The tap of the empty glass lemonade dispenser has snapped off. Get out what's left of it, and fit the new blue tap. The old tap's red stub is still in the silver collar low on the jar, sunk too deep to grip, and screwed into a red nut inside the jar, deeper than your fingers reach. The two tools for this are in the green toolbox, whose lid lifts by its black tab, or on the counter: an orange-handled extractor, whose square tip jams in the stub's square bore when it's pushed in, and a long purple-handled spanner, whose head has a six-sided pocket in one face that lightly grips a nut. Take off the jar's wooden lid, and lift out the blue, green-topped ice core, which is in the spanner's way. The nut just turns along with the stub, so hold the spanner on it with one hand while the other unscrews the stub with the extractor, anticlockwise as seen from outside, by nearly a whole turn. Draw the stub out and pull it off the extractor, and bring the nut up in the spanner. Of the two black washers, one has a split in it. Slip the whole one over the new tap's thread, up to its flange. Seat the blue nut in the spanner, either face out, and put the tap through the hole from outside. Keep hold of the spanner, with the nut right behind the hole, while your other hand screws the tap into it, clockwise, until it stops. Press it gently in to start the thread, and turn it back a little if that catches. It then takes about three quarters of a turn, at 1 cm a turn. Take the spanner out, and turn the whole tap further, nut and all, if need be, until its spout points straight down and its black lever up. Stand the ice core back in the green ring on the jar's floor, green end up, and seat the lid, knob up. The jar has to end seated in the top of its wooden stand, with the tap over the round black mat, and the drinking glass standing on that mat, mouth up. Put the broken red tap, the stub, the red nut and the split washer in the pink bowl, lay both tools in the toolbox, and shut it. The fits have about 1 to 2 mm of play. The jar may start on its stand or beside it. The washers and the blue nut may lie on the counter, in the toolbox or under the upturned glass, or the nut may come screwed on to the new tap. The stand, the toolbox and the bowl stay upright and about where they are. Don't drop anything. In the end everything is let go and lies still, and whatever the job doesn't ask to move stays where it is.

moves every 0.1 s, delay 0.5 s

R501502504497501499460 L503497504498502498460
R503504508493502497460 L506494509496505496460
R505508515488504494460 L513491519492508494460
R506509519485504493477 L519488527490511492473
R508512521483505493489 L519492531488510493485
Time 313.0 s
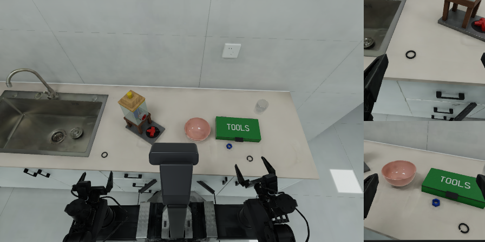C559 R568679314473501596596497527106 L411701308495522598600501505106

R506512520483503494500 L521496532488511494495
R505510514488502495500 L516499525491507495500
R506510513489502495500 L519503524492507495500
R507512513487503495500 L524505525492508495500
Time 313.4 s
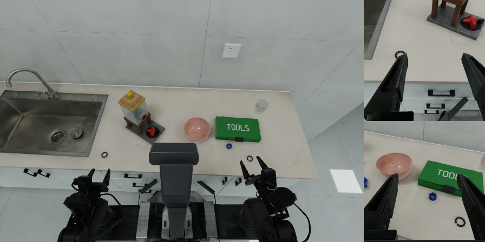C559 R569682319478516596597495523054 L416699314506531595600494495051

R508511514487503496500 L525507526491508496500
R506512513488501496500 L526510524491508496500
R509512513488503495500 L527513523491507496500
R508514513487502495500 L528516523491507497500
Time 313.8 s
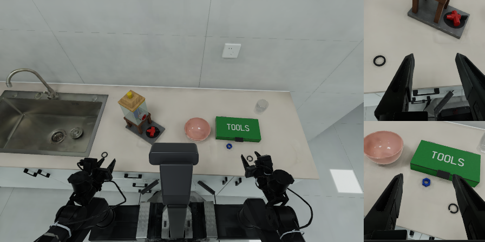C559 R571686324482533593597493522051 L422698323519541589598487486047

R504508508491501497500 L518511516494505498500
R505509507491501498500 L515511518495502500500
R506512508489501497500 L517512524495500501500
R508515511487501496500 L522516530493500502500
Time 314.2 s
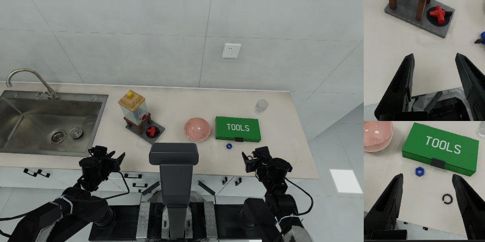C559 R574690329487548587598491519051 L432701332530549582595479477047

R505510507491500497500 L515511520495500501500
R506510507492501498500 L512509522497498503500
R508513507490501497500 L511510529497495505500
R510516509487501496500 L514515535496495507500
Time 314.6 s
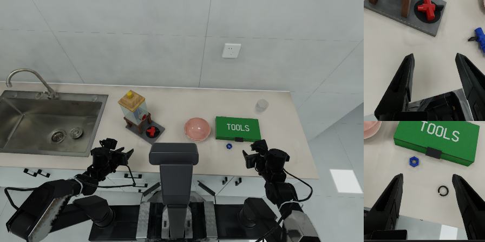C559 R577694333491560580598490519051 L439705339535556575593476474047

R507511505491501498500 L510510523497497504500
R507511505491501498500 L510513521497496505500
R508514505489500497500 L512515526498494506500
R510517507487500497500 L517521531497495508500
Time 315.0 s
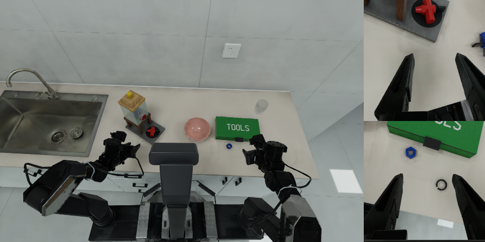C559 R579699336494570571597489520051 L445710348531561572595479477047

R507512505491500499500 L511515520498497505500
R507512504491501499500 L512516518499497505500
R508515503489500498500 L514519521499495507500
R510518505487500498500 L519527525498495508500
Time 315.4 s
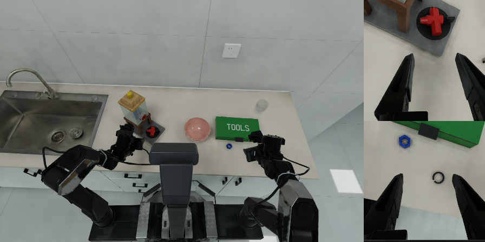C559 R581704338497579561597488520051 L449714358521566572598486484047

R507513503491500499500 L513519516498497505500
R510516503488500499500 L506508507
R513523502483499498500 L501500503
R515528503481500498500 L500500502
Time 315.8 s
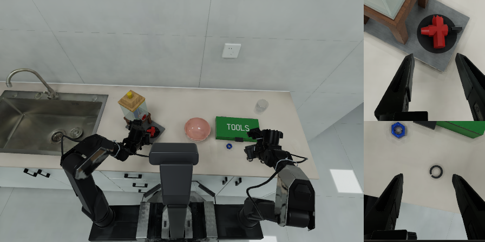C559 R584709340499587550597489522051 L453720366511569572599495490047

R512526501483500499500
R510520500486500500500
R506511500492500500500
R505509499494500500500
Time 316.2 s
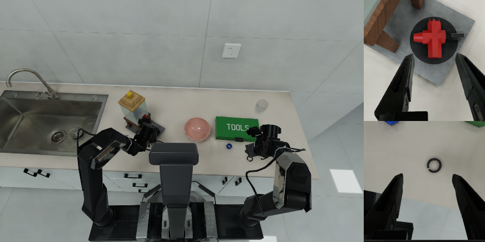C559 R588716341500595532597491524051 L458726371504571570600501493047

R505508498494499500500
R506508499494499500500
R505508499494500501500
R504507499495500501500
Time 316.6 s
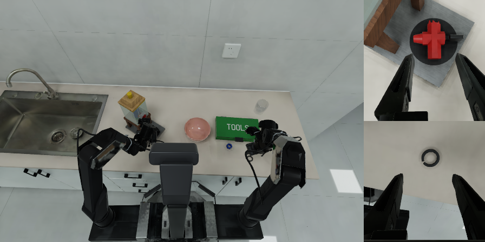C559 R592725341501599514597496526051 L458726371504571570600501493047

R504507499495499500500
R504507498495499500500
R504505498496500500500
R503502499
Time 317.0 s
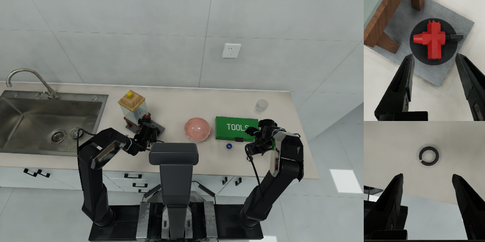C559 R593728341500600508596498527051 L458726371504571570600501493047

hold
hold
hold
hold
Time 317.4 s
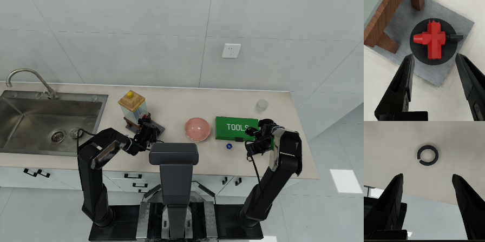C559 R594730340500600502596500527051 L458726371504571570600501493047

hold
hold
hold
R500508499 L500507503500500500495
R499517499 L500514505500500500495
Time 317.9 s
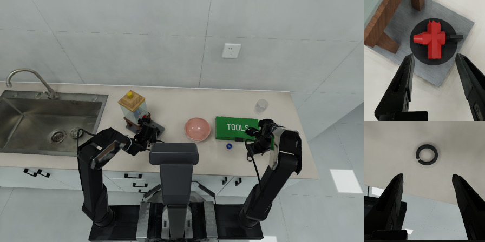C559 R595731340500600500596500527051 L458726371504571570600501493047

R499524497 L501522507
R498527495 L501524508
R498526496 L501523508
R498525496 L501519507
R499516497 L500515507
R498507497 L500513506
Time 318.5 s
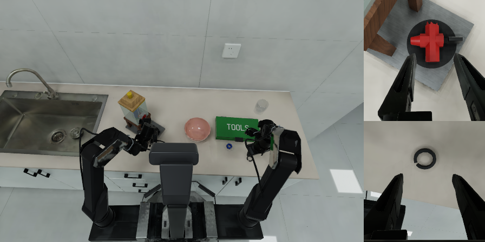C559 R595735341500600501596499527051 L459730373505570571600500493043

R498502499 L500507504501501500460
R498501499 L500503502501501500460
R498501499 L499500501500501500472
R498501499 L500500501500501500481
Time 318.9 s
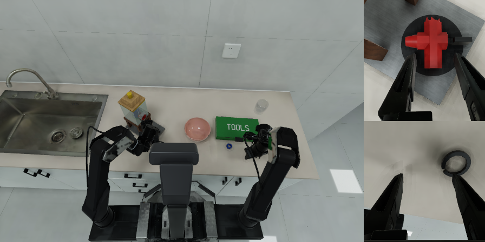C559 R595743340500600501596500527051 L459737375504571570600500493043

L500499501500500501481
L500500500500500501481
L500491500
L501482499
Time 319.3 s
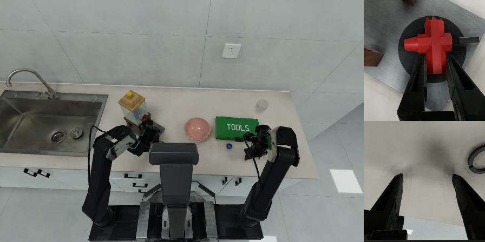C559 R595744340500600500596500527051 L460740376505570571600500493020

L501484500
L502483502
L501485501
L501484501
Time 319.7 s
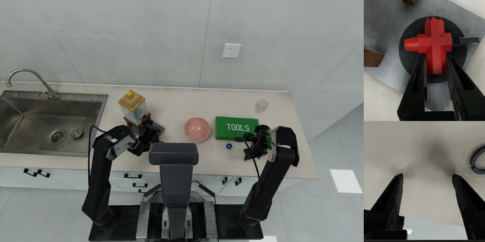C559 R595744340500600500596500528051 L459740376505571570600500493020

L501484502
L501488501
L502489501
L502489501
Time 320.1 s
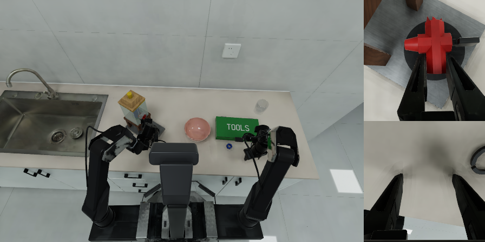C559 R595744340500600500596500528051 L458735376504572570600501493020

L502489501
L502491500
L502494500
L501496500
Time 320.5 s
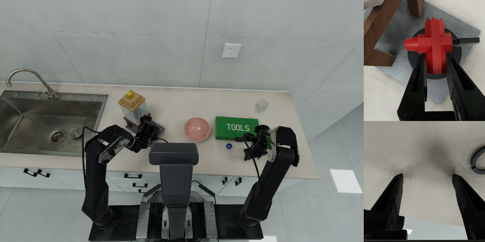C559 R595744340500600500596500528051 L458731376504571570600501493020

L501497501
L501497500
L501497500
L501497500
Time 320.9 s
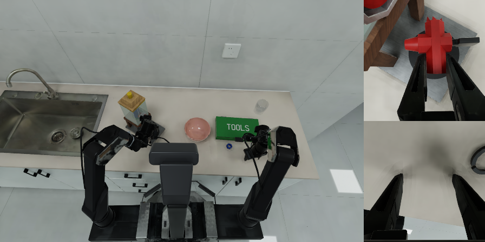C559 R595744340500600500596500528051 L458728376504571570600501493020

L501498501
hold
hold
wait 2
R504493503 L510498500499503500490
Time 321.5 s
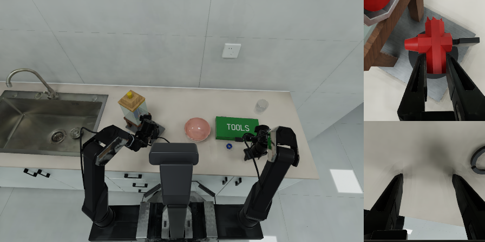C559 R595744340500600500596500528051 L459728376504571570600501493020

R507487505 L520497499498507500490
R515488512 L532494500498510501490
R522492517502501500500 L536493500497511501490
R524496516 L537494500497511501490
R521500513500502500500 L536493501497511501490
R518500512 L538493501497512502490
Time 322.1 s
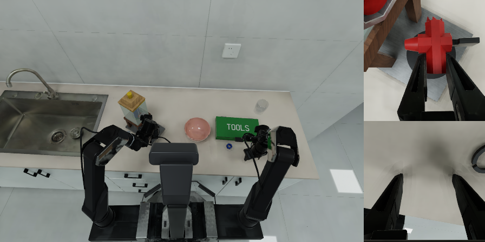C559 R595743340500600498596501527051 L462726376507571570600501490020

R518501513500502500500 L539492501497512502490
R512500508 L525496501499507501490
R507505504 L525496501499507500490
R503510501 L531495501497510501490
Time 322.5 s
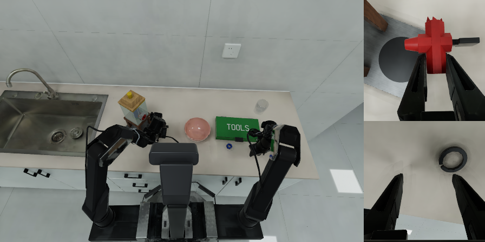C559 R603740345501600500596499526051 L475723376515574565597501476020

R504514501 L539493501497512501490
R503509500 L540491503498512501490
R502504499 L539493503498512501490
L536494503498511501490
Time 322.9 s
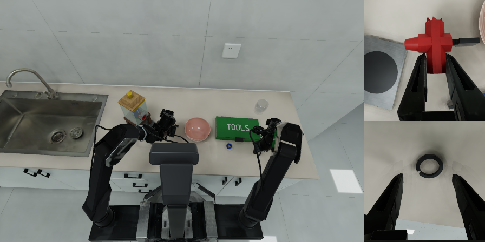C559 R607740348501600500597499525051 L486721376521577561594502465020

L536495500497513501490
L538495498497516501490
L527497499498511501490
L519503501498509500490
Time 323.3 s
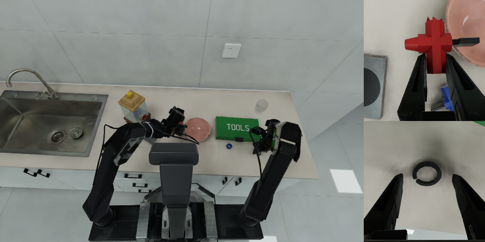C559 R608744348501600500597499525051 L499718376528579555588502452020

L517509502498511501490
L513521503498509501490
L508530502498505502490
L502525501498503502490
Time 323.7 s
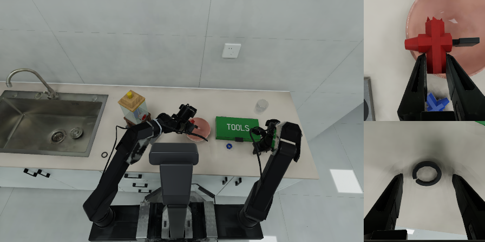C559 R608744348501600500597499525051 L514715375536581545577501436020

L501522501
L500519502
L499518502499500501490
L499516502
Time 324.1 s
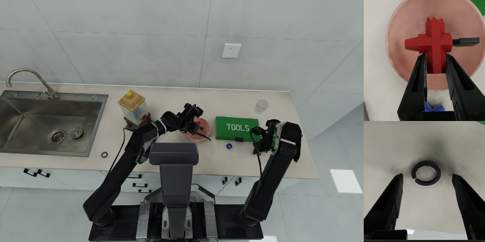C559 R608744348501600500597499525051 L519719375540583539570500428020

L499513502
L499511502
L499510502
L499510502
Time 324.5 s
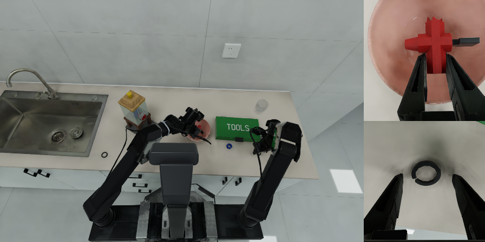C559 R608744348501600500597499525051 L520727374540584537568500427020

L499510502
L499509502
L498508501499501501514
L498505501499501501514
